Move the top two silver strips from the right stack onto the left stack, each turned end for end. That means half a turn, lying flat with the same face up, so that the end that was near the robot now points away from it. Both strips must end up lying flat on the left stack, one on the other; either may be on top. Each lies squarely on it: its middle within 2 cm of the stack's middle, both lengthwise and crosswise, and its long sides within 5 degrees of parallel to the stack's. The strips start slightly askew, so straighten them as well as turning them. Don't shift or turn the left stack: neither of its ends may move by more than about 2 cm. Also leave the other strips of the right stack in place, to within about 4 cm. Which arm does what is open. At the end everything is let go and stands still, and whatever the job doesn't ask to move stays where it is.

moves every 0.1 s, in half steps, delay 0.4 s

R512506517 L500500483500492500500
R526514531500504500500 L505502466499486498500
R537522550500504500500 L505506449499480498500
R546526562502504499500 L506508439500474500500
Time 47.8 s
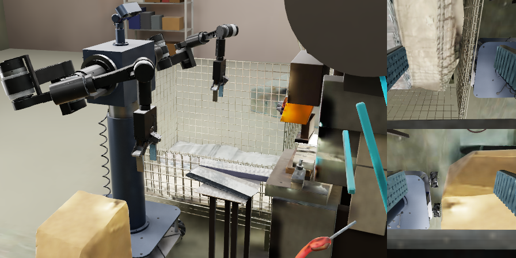C521 R459671591500600501465501406087 L529671796497600501466500406086

R557530575502506499500 L506508423500470500500
R564534583500508500500 L507508413501464497500
R569540596500506500500 L507510402501460497500
R573542603502508499500 L507512395500458500500
R578544610501508497500 L507512389500456500500
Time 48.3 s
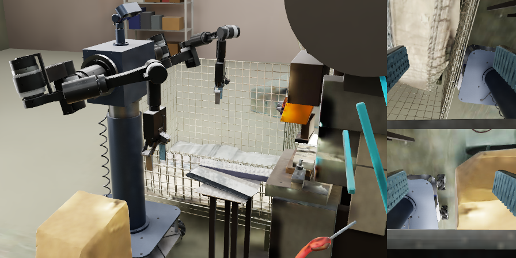C521 R467676603501600502459502409085 L530671784497600501485500401085

R582546615501508497500 L506514385499456498500
R582546617502508499500 L505516383501456497500
R582546617502510499500 L505518383501454497500
R579546614502510499500 L506522385499454498500
R576544611502508499500 L505526390500456500500
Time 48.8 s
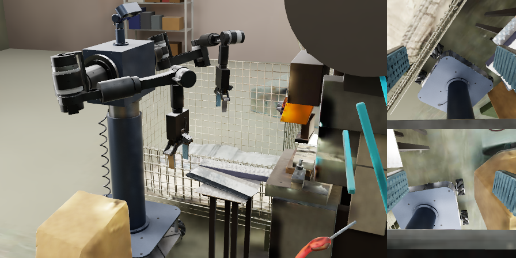C521 R487686628502600502449503414085 L531674758498600500528501404085

R569540605502506499500 L507530400500460500500
R563538598502506499500 L504532405499464498500
R556532584502506499500 L503536418499468498500
R548528574502506499500 L502538429502472499500
R538524559500506500500 L503540444500478500500
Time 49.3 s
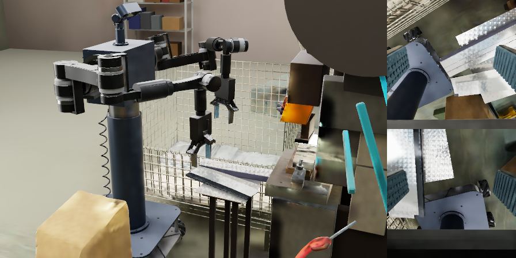C521 R508697656503600503440504420085 L532679729499600500567501425085

R530520549 L502542453499484498500
R514510527 L502526476499492498500
R501504510 L501508491
hold
hold
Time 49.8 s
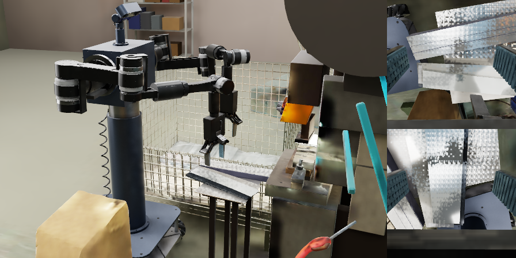C521 R521704674503600504435505424085 L533688710499600500584501446085

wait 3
R497520503
R492538507
R486554509
R484562510
R488556507
R491546505
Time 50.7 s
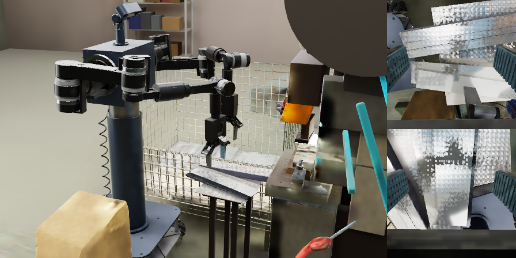C521 R522707677503600504435505424085 L533690708500600500585500448085

R497530503
R498518501
R500508500
hold
hold
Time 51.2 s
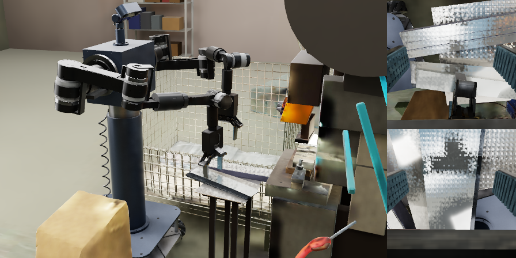C521 R519720678503600504435505424085 L533690708500600500585500448085

hold
R500500500502502499460
R500500500502502499460
R500500500500500500468
R500500500500500500486
R500500500500500500486
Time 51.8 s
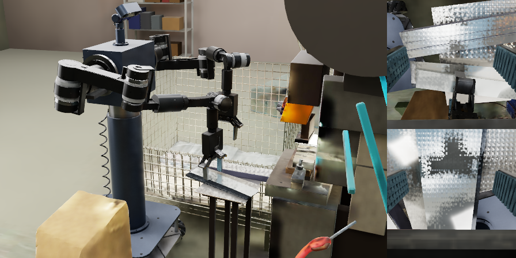C521 R519722678503600504435505424082 L533690708500600500585500448085

R500500500500500500486
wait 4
R500488500
R500476500
R500462500499484498490
R500454500499470498490
R501456502497454499490 L498502501
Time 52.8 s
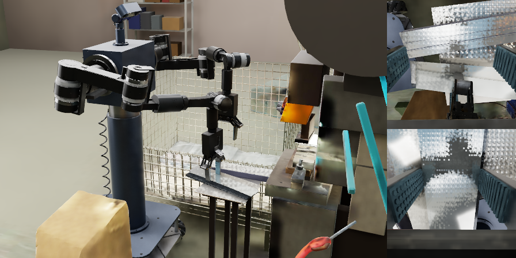C521 R519721678503600505435506424060 L533690708500600500585500448085

R499462503497440499490 L497504499
R498470505498430501490 L499508498
R499474503496422499490 L499510496
R498484505496416499490 L499514496
R498492505497414499490 L497518497
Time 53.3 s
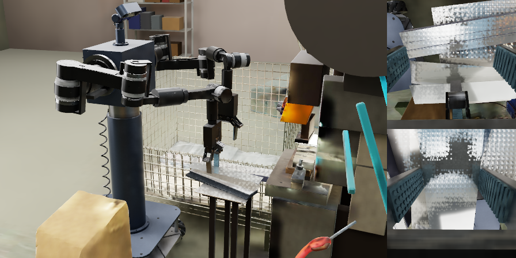C521 R519712679503600505459505409060 L533690708500600500585500448085

R498498505497416499490 L497522497
R497500503496418499490 L499524496
R497502503496428501490 L497528497
R497504503498436501490 L497530497
R497508503497452499490 L497532497
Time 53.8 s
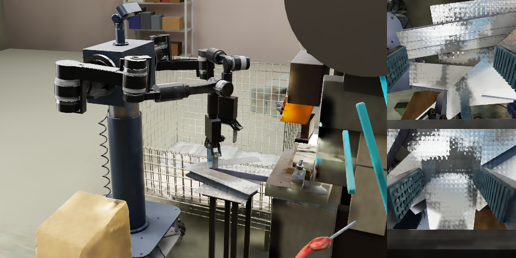C521 R518708680501600503536502407060 L533694708500600500585500448085

R499510503497464499490 L497534499
R501506502500480500490 L499520498
L500506500
hold
hold
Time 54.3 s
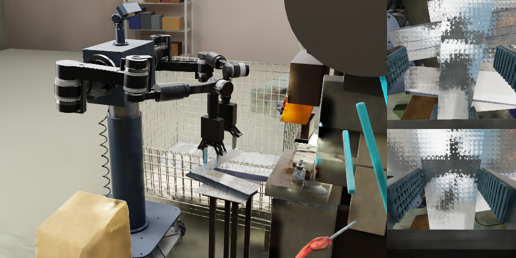C521 R518709680500600500582500443060 L533701707500600500585500448085

L499512498
L501526497
L502530499
L502530499
L502522499
L502512499
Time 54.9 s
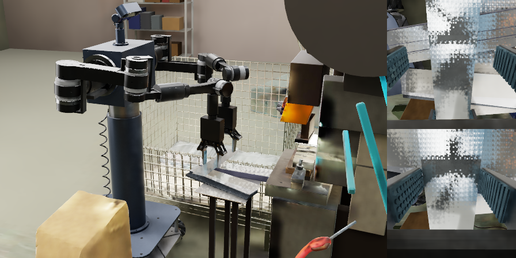C521 R518709681500600500585500448060 L533704706500600500586500448085

L500506500
hold
hold
hold
L500500500500500500460
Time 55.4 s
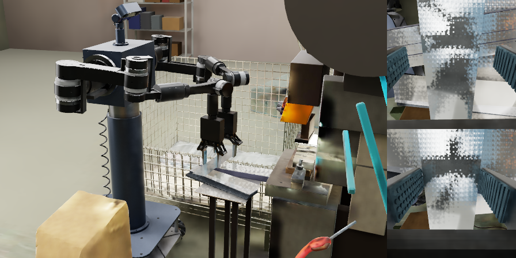C521 R518709681500600500585500448060 L533710706500600500586500448085

L500500500500500500460
L500500500500500500469
L500500500500500500486
L500500500500500500486
L500500500500500500486
hold
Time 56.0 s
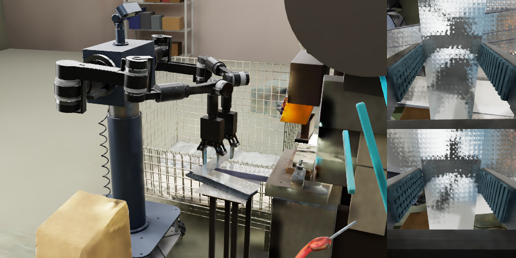C521 R518709681500600500585500448060 L533710706500600500586500448060

hold
hold
hold
R500500500500500500525
R500500500500500500525
R500500500500500500522
R500500500500500500507
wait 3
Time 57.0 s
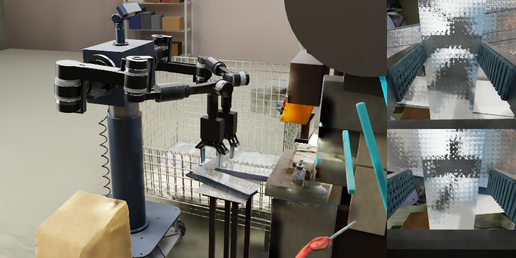C521 R518709681500600500585500448080 L533710706500600500586500448060

R499490496
R498480494
R498474482 L498500501500494500490
R497472474 L496500501500490500490
R497478463500508500500 L495500504502472499490
R496486459500512500500 L494502506502454499490
R496492459500528500500 L492504507501440497490
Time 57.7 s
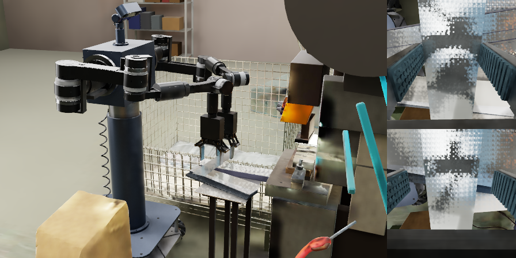C521 R517707680500600500585500448083 L533710706500600500586500449060

R495492462500544500500 L492504507501430497490
R495494468500558500500 L492506507501422496490
R498496475500566500500 L492508507501416496490
R498498488500574500500 L493510505501416497490
R499500496500582500500 L493512505501414497490
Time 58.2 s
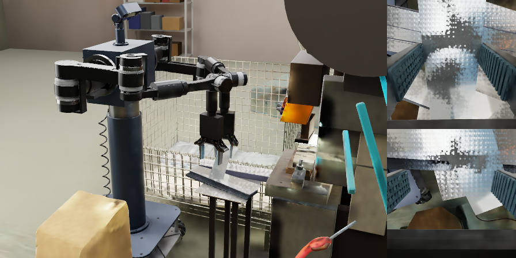C521 R516702671500600500575500434083 L532710707501600501599499488060

R500502500500582500500 L495516504501420497490
R500502500500580500500 L499520503501426497490
R500502500500576500500 L499520503501438497490
R500502500500570500500 L498522501501450497490
R500504500500558500500 L500522500502466499490
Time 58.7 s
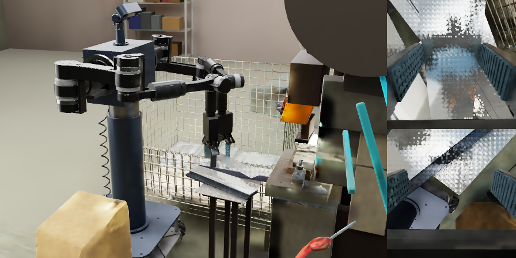C521 R516702667500600500515500401083 L530713708503600503577496564060

R499504498500548500500 L500522500500482500490
R499506498501532502500 L500516500500492500490
R500508500500516500500 L500512500
R500506500500508500500 L500506500
hold
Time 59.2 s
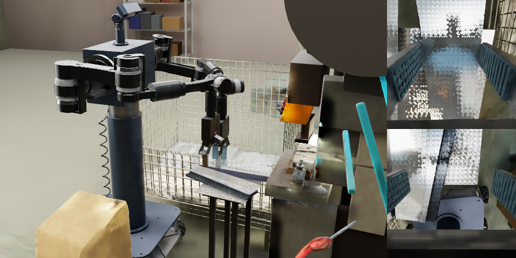C521 R515702667500600500451500413083 L530718709502600506539494592060

hold
hold
hold
R500504500 L500500500500500500525
R500508500 L500500500500500500525
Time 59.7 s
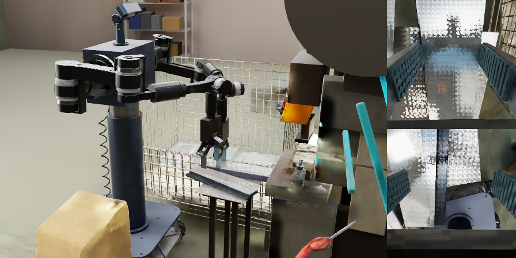C521 R516703666500600500441500419083 L530721709502600506537494593060

R500514500 L500488500500504500522
R500518500 L501476502500506500507
R501522510 L505454513498528501500
R505528519 L507438525497550503500
R510534541 L513434536497568503500
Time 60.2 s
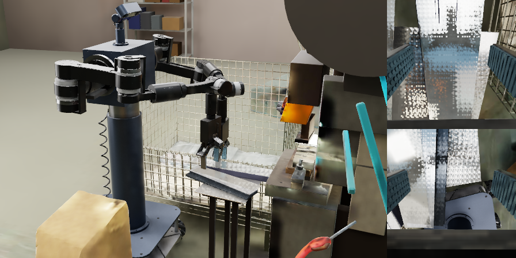C521 R515705666500600500441500420083 L530720709502600506538494592080

R515536558 L514434540497582503500
R514538569 L514444540497584503500
R517542570 L511456536497582503500
R513540559 L507464525497566503500
R509534548 L505468513499548503500
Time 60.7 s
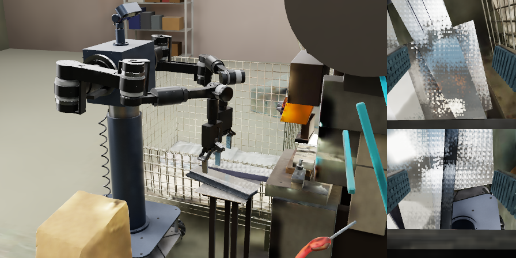C521 R517712672500600500440500420083 L531707714502600503575497566084

R505524526 L502476506499524503500
R500516511 L500484500
R500508500 L500492500
hold
hold
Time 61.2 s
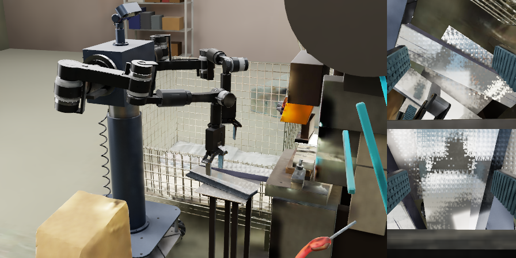C521 R521721686500600500441500420083 L533697721500600500599500511084

hold
R500500500500502500462
R498500501500502500462
R500500500500500500471
R501500502500500500486
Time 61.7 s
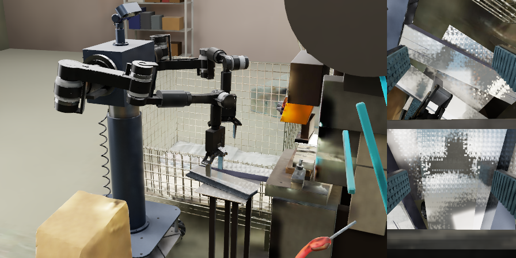C521 R521723686500600500441500420083 L533695721500600500599500510084

R498498501500500500486
R500498500500500500486
hold
hold
hold
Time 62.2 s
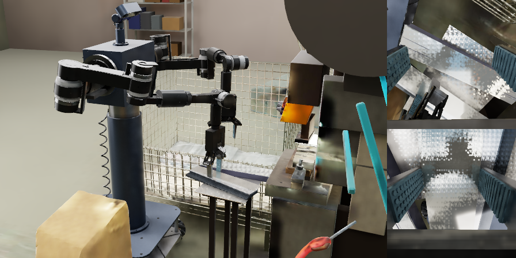C521 R521722686500600500440500420060 L533695721500600500599500510084

hold
R500488500 L500500500500506500500
R500476500 L500500500499514498500
R499464498500486500490 L500500500500522500500
R499456496500470500490 L500500500500526500500
R499458496500454500490 L501502496500530500500
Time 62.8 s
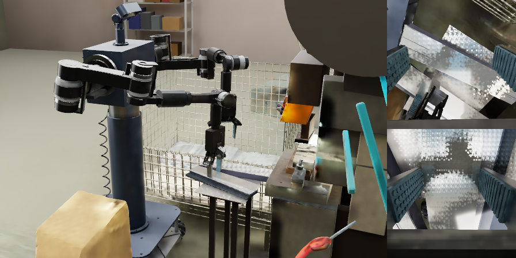C521 R521722686500600500441500420060 L533695721500600500600500509084

R499462496500442500490 L501502491500534500500
R499468496500432500490 L502504487500534500500
R499474496500424500490 L500508483500536500500
R498484494500418500490 L499510479500532500500
R496492495500416500490 L501512478500528500500
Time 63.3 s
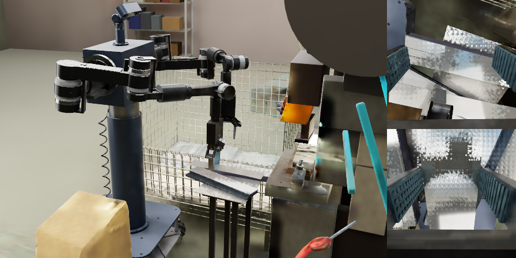C521 R521713686500600500465500406060 L533695720500600500599500485084

R496498495500418500490 L502514476500522500500
R496500495500420500490 L500516477500516500500
R497502497500430500490 L499518479500508500500
R497504497500438500490 L500520481
R497508497500452500490 L501522485
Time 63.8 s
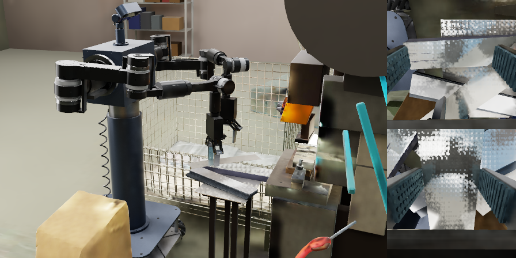C521 R520708685500600500541500409060 L533697716499600500590501456084

R499510498500464500490 L500522489
R499506498500480500490 L501534496
L499544498
L498536501
L498524501
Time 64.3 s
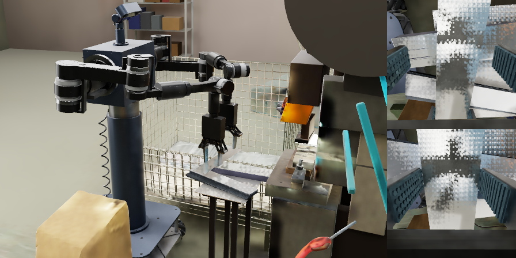C521 R519709684500600499585500447060 L533702711499600500588501452084

L500512500
hold
hold
hold
L500500500500500500462
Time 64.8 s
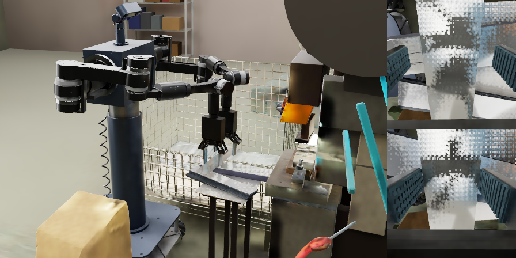C521 R519709684500600499587500452060 L533710711499600500588501452084

L500500500500500500462
L500500500500500500471
L500500500500500500486
L500500500500500500486
L500500500500500500486
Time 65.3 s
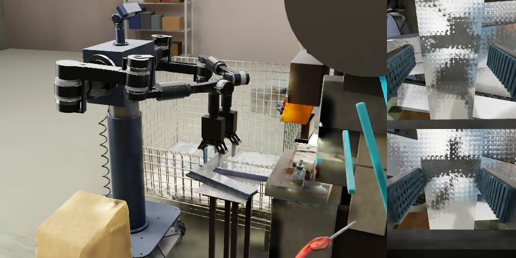C521 R519709684500600499587500451060 L533710711499600500588501452068

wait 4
R500500500500500500525
R501500502500500500525
R500500500500502500522
R500500500500502500507
hold
hold
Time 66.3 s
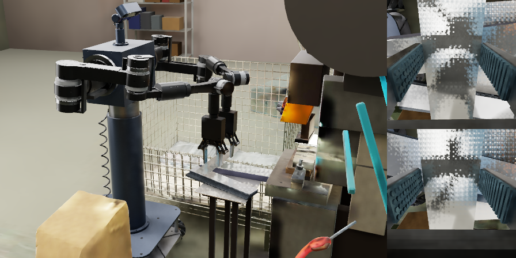C521 R519709684500600499587500451069 L533710711499600500588501452060

hold
R500490500
R500480500
R495472487 L499500498500496500490
R489466476 L497500499499490498490
R484468461 L493500498501470497490
R479472452 L492502496501454497490
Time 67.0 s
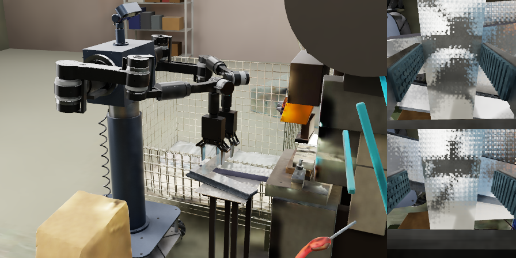C521 R519708684500600500587500451083 L533710711499600500588501452060

R477474449 L492504496501442497490
R475474449 L492504496501432497490
R483476457 L490506495501424497490
R486478467 L490508495501416497490
R492488484 L490510497501416497490
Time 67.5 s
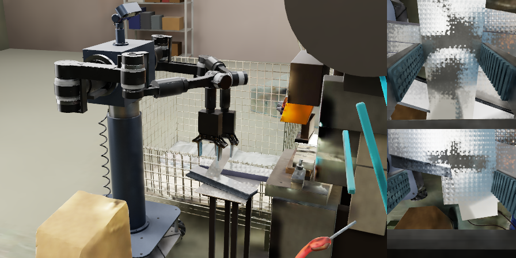C521 R515701677500600500587500451083 L533711710501600500597499478060

R500496494 L493512498501416497490
L496514499501422496490
L497516499501428497490
L497518499501440497490
L498520501501448497490
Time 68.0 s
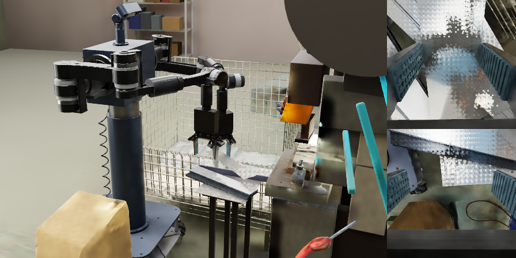C521 R511696668500600500587500451083 L530713709502600503585497552060

L500522500502468499490
L500522500500484500490
L497516499500492500490
L499510498
L503506501
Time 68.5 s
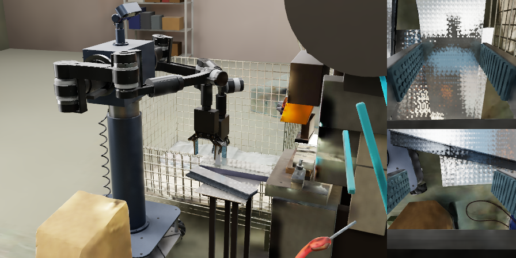C521 R511696668500600500587500451083 L530717709502600505543494590060

hold
hold
hold
hold
L499500498500498500525
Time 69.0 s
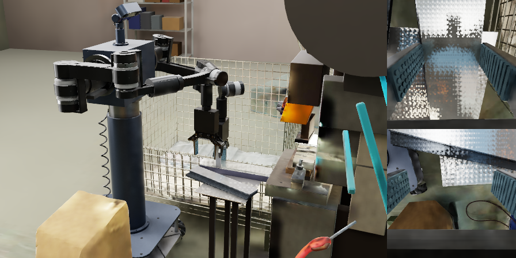C521 R511696668500600500587500451083 L530720709502600506538494592060

L500500500500498500525
L500500500500500500522
L500500500500500500507
hold
hold
hold
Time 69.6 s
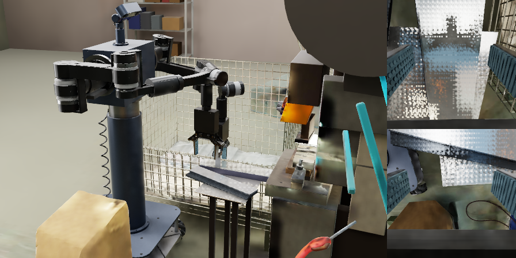C521 R511696668500600500587500451083 L530720709502600506538494592080

L500488500
L500476500
L498444505
L495418510
L493404515
L490400519
L493418515
